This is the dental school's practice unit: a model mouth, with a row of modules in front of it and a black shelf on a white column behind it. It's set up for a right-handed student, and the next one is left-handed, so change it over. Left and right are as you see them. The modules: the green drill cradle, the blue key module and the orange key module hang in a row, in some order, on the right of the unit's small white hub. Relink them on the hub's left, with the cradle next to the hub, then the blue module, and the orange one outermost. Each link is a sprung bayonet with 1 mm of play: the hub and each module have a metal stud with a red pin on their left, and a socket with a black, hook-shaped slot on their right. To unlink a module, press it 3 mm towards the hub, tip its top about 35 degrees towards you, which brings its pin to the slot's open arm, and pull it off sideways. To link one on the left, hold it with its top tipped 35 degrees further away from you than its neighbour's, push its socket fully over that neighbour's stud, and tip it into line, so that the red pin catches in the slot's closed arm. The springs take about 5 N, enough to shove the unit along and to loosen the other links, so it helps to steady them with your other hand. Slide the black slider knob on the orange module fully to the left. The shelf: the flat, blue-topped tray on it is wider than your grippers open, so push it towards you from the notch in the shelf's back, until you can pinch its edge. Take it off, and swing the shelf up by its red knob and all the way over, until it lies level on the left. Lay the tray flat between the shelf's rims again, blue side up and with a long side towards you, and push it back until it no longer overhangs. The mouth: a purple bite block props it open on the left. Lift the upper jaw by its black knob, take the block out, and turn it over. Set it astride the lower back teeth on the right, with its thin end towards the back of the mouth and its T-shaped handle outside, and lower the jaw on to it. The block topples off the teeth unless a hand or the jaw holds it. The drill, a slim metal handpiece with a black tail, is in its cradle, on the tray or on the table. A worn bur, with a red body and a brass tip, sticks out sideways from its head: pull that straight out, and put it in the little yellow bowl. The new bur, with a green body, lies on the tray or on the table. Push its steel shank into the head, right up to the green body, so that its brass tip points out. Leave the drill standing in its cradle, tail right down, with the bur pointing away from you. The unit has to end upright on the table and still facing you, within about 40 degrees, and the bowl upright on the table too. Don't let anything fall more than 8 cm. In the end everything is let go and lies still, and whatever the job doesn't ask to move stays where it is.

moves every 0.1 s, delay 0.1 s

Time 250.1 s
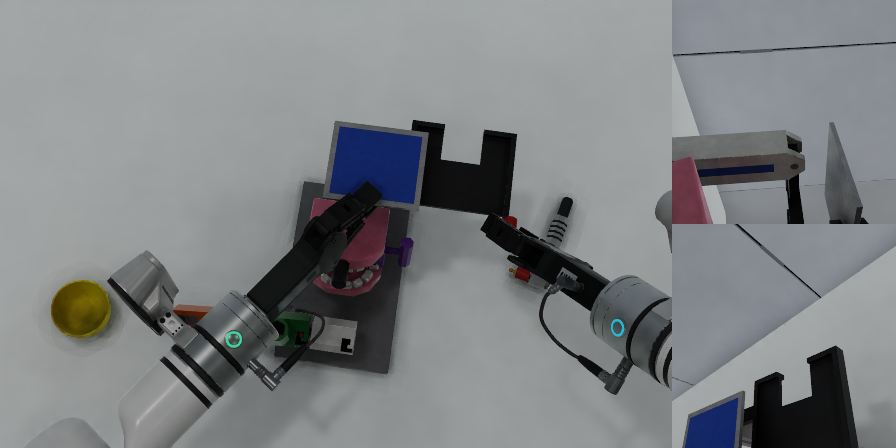C571 R534714324454563563575565490024e611649237 L504706331569500572500400500004e412671250

R500501500500500500483 L465494509
R499501499499500501489 L466494509
R499501499499500501489 L466493509
R499500499500500500489 L465494509
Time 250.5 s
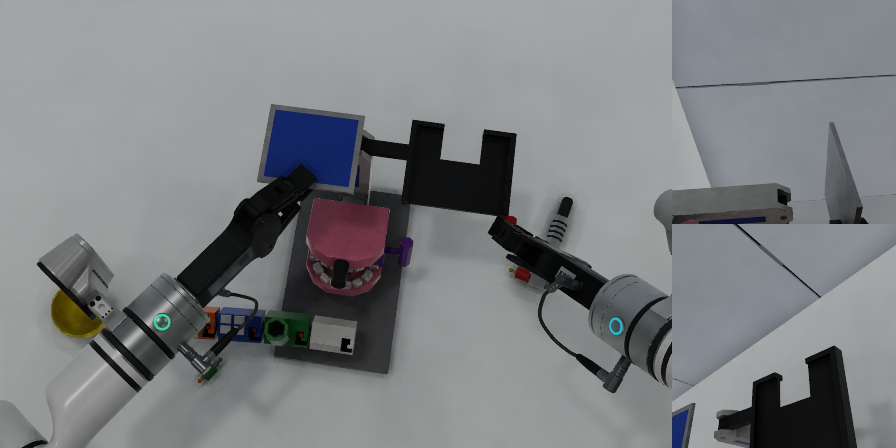C571 R534715324454563563575565489012e611649237 L490703334569500572499400501004e404665251

L465494509
L465494509
L466494509
L465494510501500502498
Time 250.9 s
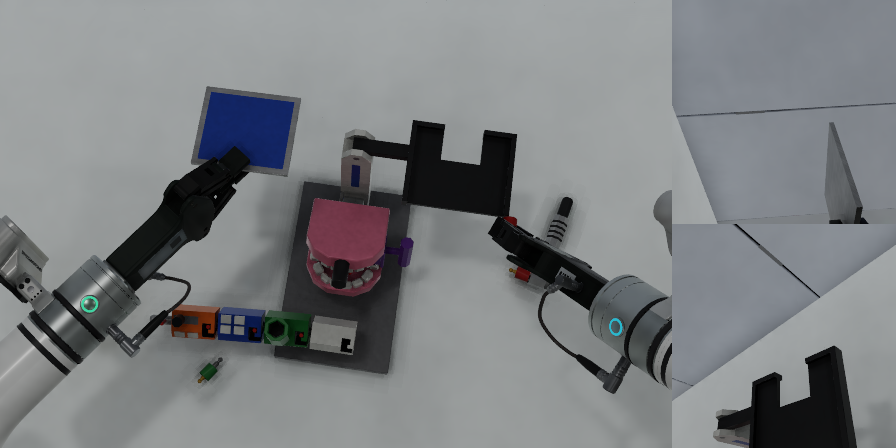C571 R534715324454563563575565489012e611650237 L476700337569500572499400501004e398659252

L465494510
L465494510
L468495508
L471495507
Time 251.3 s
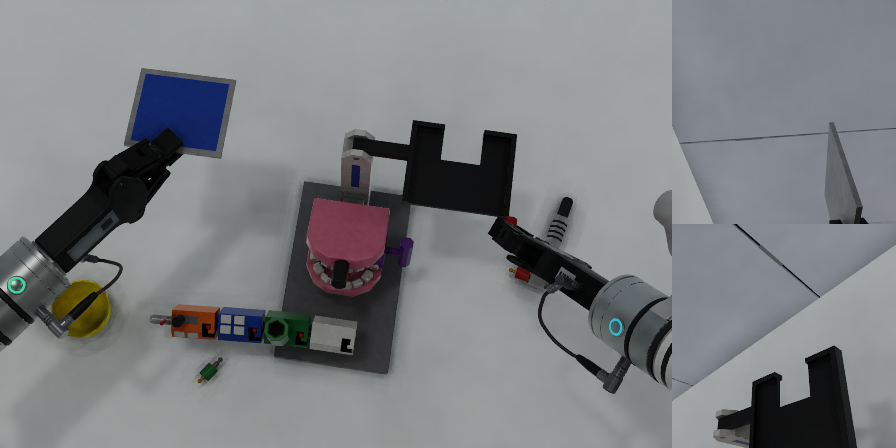C571 R534715324454563563575565489012e611650237 L462698340569500572500400500004e394654253

L476496506e497498497
L481497505e498500496
L484497505
L488498503
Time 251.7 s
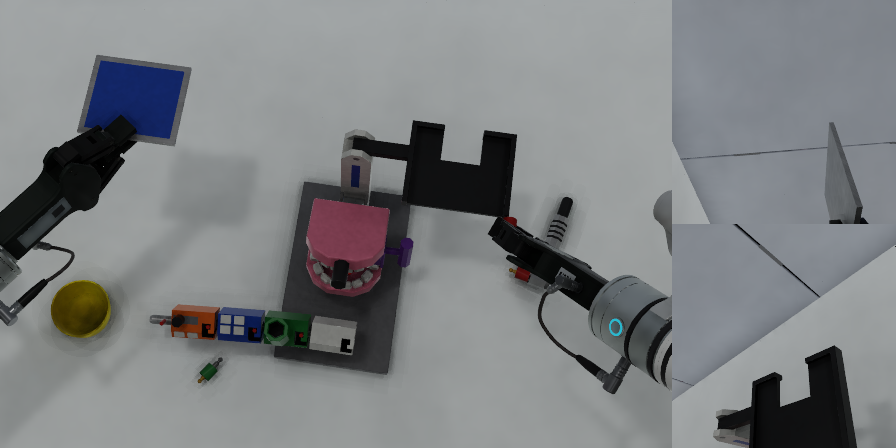C571 R534715324454563563575565489012e611650237 L453696342570500572501400500004e393652253

L490498503
L491498502
L492499502
L493499502
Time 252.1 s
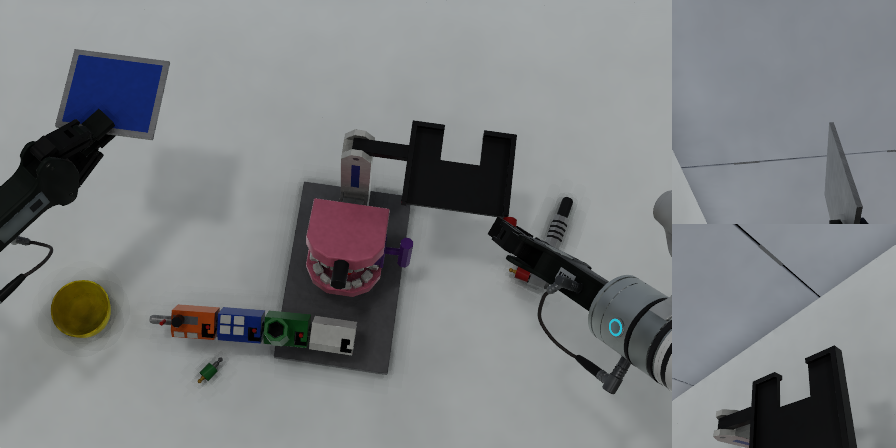C571 R534715324454563563575565489012e611650237 L449695343569500572501400500004e393652253

L493499502
L494499501
L496500501
hold
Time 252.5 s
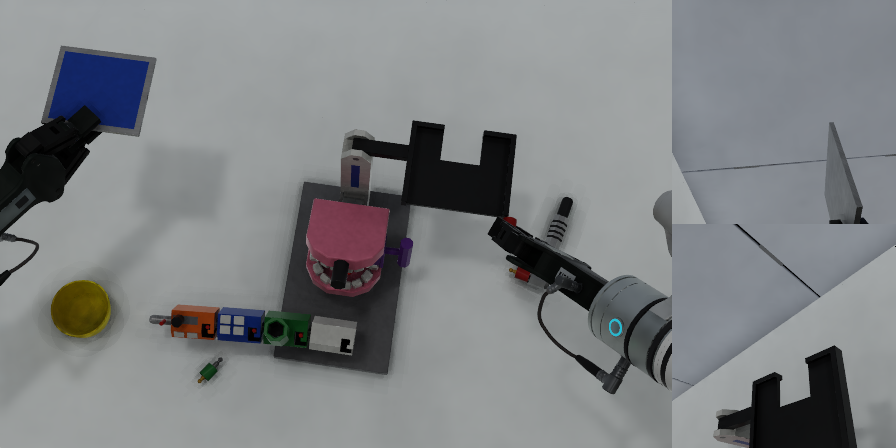C571 R534715324454563563575565489012e611650237 L446695344569500572501400500004e393651254

hold
hold
hold
R500495499
R500490499
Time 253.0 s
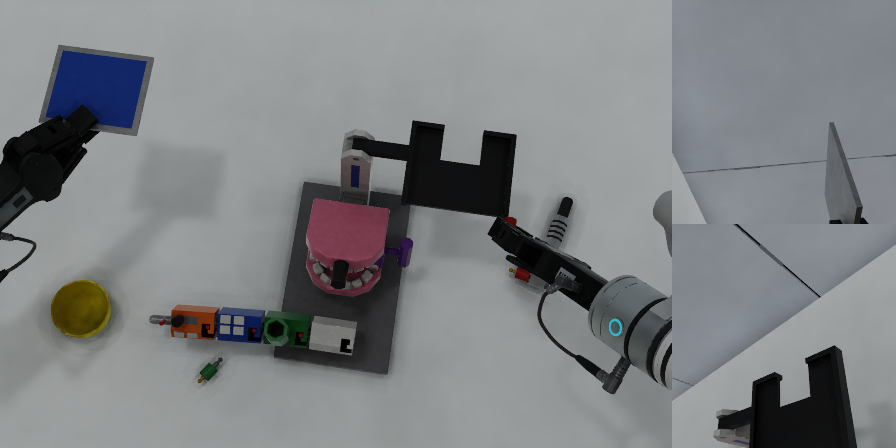C571 R534715324454563563575565489012e611649237 L446695344569500572501400500004e393651254

R499481499
R498475500
R494468502
R491465502
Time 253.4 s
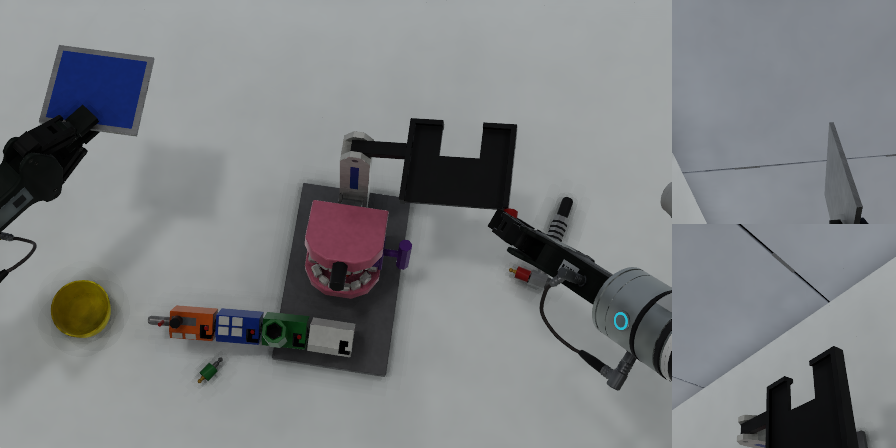C571 R532706324454563563575566489012e612646239 L446695344569500572501400500004e393651254

R487465503
R483466504
R479469505e494487532
R477471505e490488536
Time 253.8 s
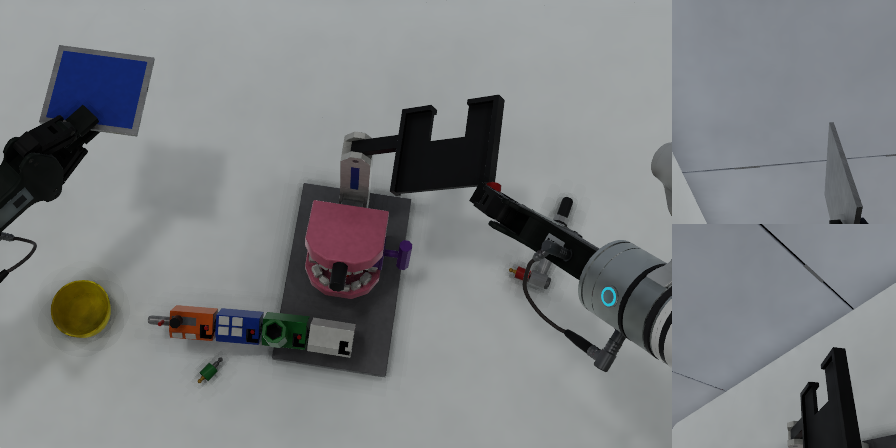C571 R526693325454563563574566489012e611641247 L446695344569500572501400500004e393651254

R475475506
R471476507
R468480508
R467483508
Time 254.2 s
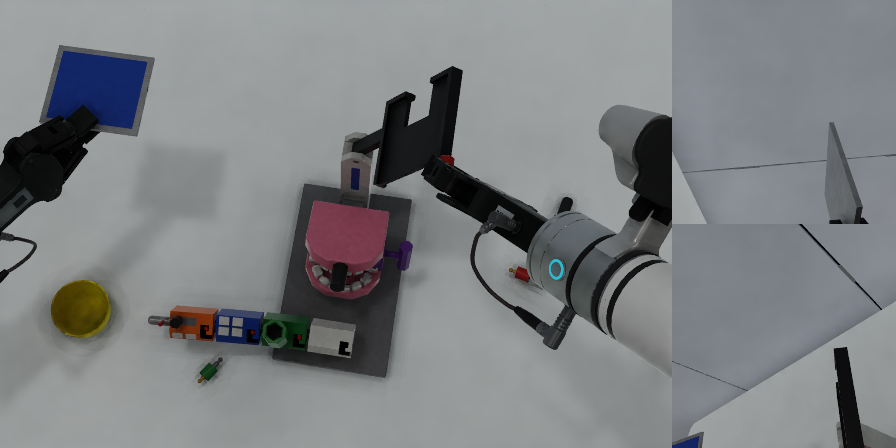C571 R515683326454563563575566489012e605639261 L446695344569500572501400500004e393651254

R480490505
R479493505
R473494509
R478495507
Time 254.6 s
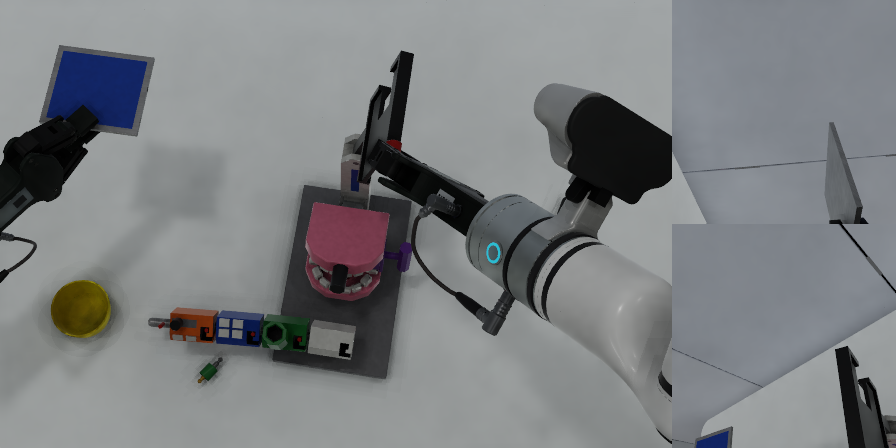C571 R504679328454563563575565489012e595639272 L446695344569500572501400500004e393651254

R478498506
R472500509
R479500507
R480503506
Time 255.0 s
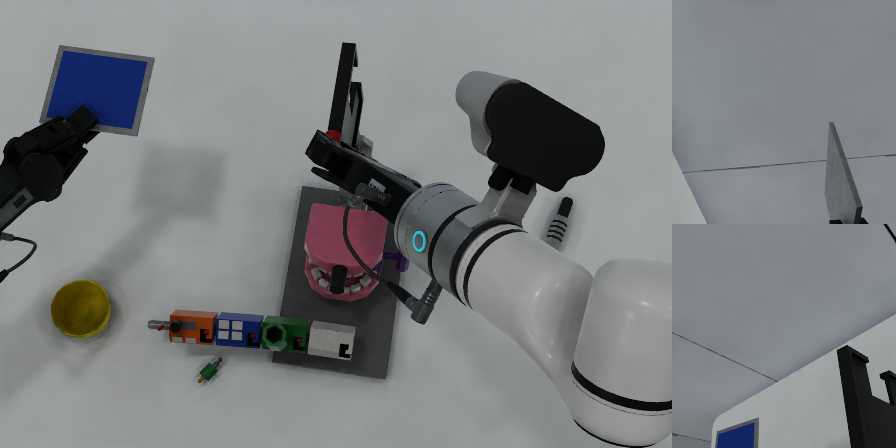C571 R493679329454563563575565490012e583640279 L446695344569500572501400500004e393651254

R473506509
R480505507
R481508507
R475512508
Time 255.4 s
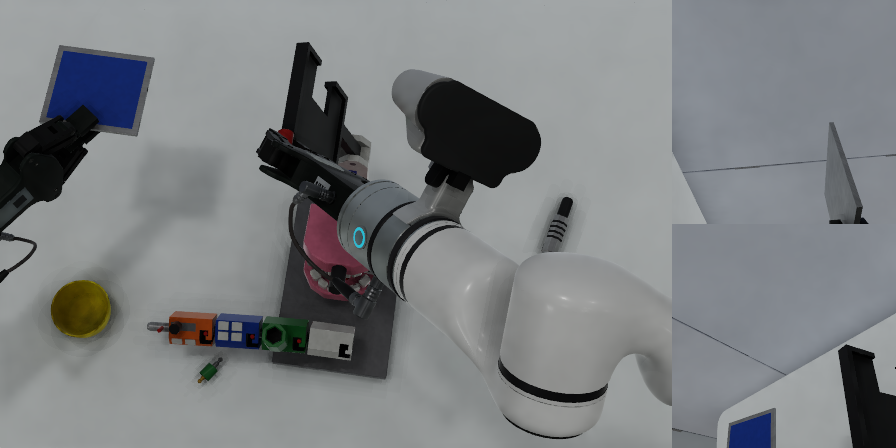C571 R484681330454563563575565490012e574642282 L446695344569500572501400500004e393651254

R482509507
R483512507
R478518508
R485513506
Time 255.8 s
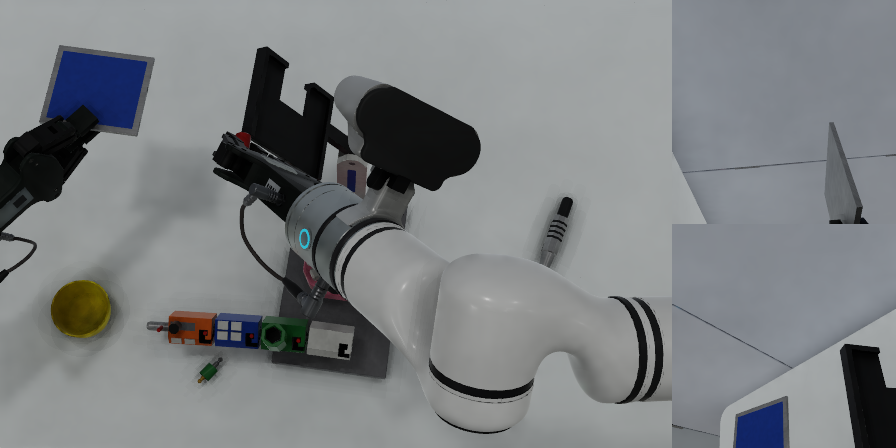C571 R475687332454563563575565490012e566645282 L446695344569500572501400500004e393651254

R487516506
R482523507
R488517506
R491519505
